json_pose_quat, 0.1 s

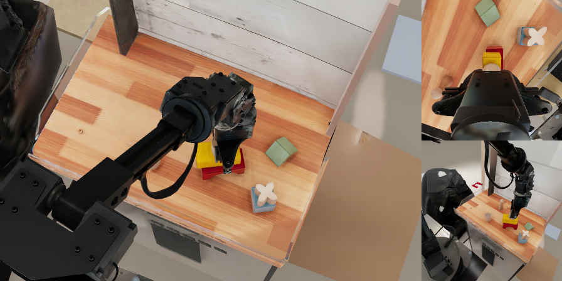R 274 -56 84, 0 -1 -100, -87 -49 0, 28. Camera 9 -152 867, 32 13 -94, 39 -92 0
{"arm": {"position": [0.274, -0.056, 0.084], "rotation": [0.002, 0.864, -0.504, 0.004], "gripper": 0.028}}

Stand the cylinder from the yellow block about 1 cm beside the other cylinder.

{"arm": {"position": [0.272, -0.046, 0.112], "rotation": [-0.003, 0.864, -0.503, 0.010], "gripper": 0.017}}
